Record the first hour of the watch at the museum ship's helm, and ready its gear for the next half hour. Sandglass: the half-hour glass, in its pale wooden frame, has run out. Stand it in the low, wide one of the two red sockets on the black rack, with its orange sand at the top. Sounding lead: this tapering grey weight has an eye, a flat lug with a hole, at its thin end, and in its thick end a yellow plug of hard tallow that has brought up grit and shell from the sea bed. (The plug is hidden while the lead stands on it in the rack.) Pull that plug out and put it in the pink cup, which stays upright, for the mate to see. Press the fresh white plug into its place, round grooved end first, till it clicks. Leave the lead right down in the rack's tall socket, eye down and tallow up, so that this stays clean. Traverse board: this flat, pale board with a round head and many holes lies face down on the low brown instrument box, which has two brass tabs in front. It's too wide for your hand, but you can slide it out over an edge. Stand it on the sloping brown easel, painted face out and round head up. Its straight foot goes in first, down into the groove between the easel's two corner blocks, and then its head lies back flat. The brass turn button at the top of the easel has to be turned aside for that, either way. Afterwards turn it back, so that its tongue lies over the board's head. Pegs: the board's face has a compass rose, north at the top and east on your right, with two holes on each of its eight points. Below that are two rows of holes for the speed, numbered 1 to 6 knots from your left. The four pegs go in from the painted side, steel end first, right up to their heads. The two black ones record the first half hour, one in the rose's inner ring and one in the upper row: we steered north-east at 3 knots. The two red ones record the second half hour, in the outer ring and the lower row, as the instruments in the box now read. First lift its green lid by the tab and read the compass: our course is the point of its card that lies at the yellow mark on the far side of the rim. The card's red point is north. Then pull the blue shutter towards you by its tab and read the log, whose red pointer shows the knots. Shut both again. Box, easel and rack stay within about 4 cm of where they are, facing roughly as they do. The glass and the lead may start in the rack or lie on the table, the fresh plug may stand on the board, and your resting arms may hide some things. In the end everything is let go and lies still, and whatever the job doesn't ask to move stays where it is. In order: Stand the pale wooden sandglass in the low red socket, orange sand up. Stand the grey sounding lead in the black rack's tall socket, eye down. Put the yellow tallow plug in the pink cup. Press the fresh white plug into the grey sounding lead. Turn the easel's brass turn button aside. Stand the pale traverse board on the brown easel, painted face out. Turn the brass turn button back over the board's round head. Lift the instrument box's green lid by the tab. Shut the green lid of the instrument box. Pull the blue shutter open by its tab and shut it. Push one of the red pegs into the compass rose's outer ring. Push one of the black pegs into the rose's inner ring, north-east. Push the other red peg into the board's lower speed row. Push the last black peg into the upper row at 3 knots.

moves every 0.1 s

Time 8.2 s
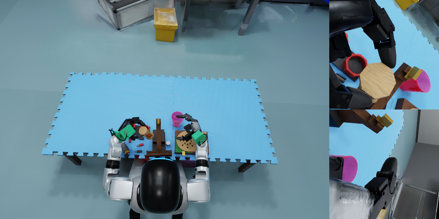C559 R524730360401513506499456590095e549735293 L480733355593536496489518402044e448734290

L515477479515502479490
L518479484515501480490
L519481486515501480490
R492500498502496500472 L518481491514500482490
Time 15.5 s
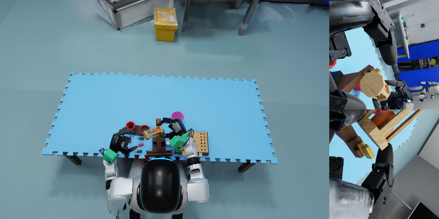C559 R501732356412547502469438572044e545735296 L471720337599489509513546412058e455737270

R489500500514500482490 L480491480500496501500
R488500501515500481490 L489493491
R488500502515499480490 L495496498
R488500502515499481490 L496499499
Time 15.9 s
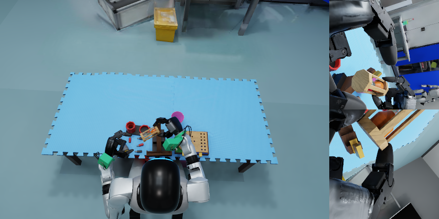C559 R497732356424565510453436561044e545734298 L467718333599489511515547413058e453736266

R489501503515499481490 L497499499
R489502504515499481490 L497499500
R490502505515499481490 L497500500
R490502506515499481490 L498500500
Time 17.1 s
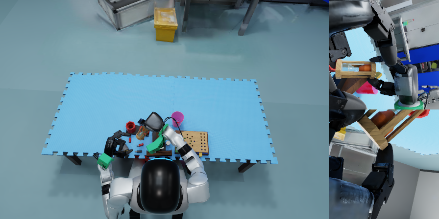C559 R484734361473586543412460526043e542727310 L467718333599489512516547413058e453736265

R490503512514499482490
R491503513515500482490
R492504514515500482490
R493504515515500482490
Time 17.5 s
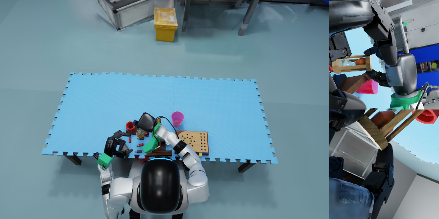C559 R480735364492582557404479516043e538722314 L467718333599489512516547413058e453736265

R495504516515499482490
R497504517515499482490
R497505516515499482490
R497505515515500483490
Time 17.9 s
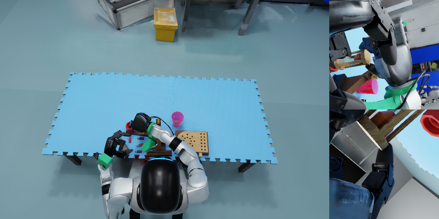C559 R477738368507571570401499510043e534718317 L467718333599489512516547413058e453736265

R496506514515500483490
R497506513515500483490
R499504511511500489490
R501504508507501494490
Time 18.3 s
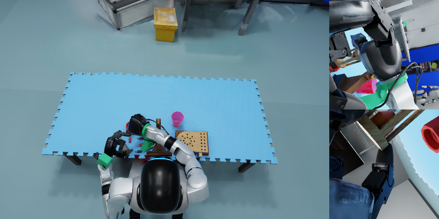C559 R476741370516560579402516509043e529715318 L467718333599489512516547413058e453736265

R502503507504502498490e498494503
R500503506504501499490e498494503
R501505505
R502506505
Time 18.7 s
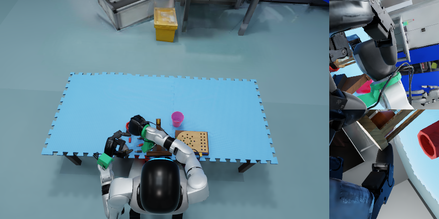C559 R476743371518557581402519508043e529714319 L467718333599489512516547413058e453736265

R501504505502502500490
R501502505
R502499505
R503497505
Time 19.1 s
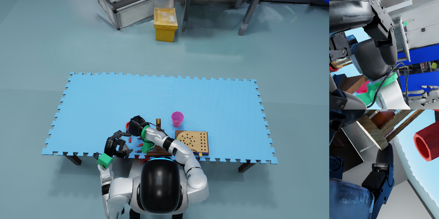C559 R475745371518557580402519509043e528715318 L467718333599489512516547413058e453736265

R502496505
R502496505
R502496505
R501496504
R501497503
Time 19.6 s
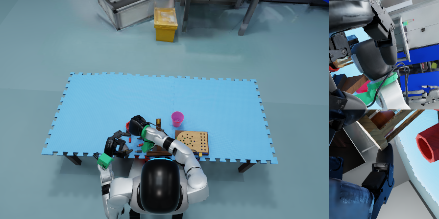C559 R476745372519556581402519510043e528715318 L467718333599489512516547413058e453736265

R500498502
hold
hold
hold
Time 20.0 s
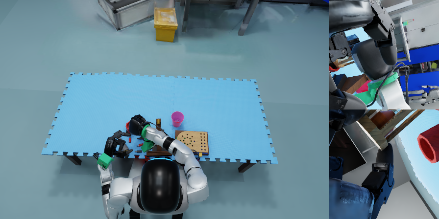C559 R476745372519556581402518510043e528715318 L467718333599489512516547413058e453736265

hold
R500499498
R502500496500501500490
R501500496
R501501498
R501502499
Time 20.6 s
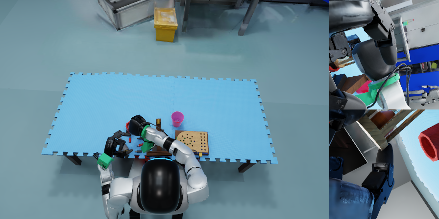C559 R476744371519555581402518511043e528715318 L467718333599489512516547413058e453736265

R501502499
R501504499
R501507499
R501508499
R501509499
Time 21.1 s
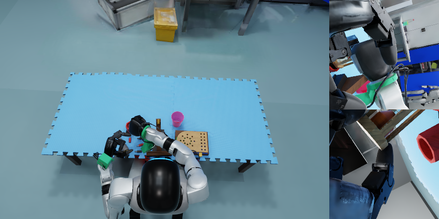C559 R476745371520555581402518511043e528716318 L467718333599489512516547413058e453736265

R501509499
R500509499
R498507498e498498501
R497506496e498497501
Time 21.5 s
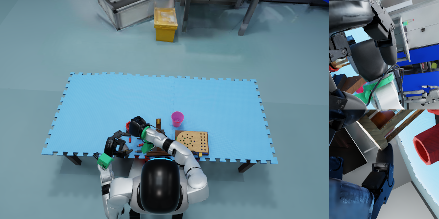C559 R476747371520554582402518511043e527716318 L467718333599489512516547413058e453736265

R496505494
R496505494
R497504497
R499504498498500501490
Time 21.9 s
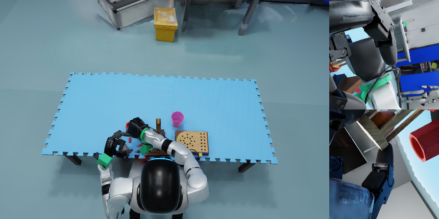C559 R474748370520554582402518511043e526715318 L467718333599489512516547413058e453736265

R502505500497500502490
R502505500496500503490
R501505500497500502490
R501505499
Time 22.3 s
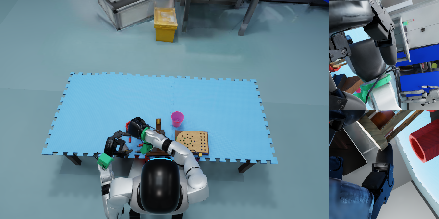C559 R475748370519556581402516511043e526715318 L467718333599489512516547413058e453736265

R501504498
R500503498
R500503498
R500503498
R500503498
R500503498
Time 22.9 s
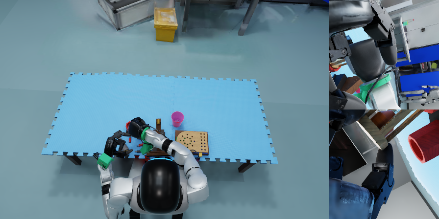C559 R475749370519556580402516511043e526716318 L467718333599489512516547413058e453736265

R500502498
hold
hold
hold
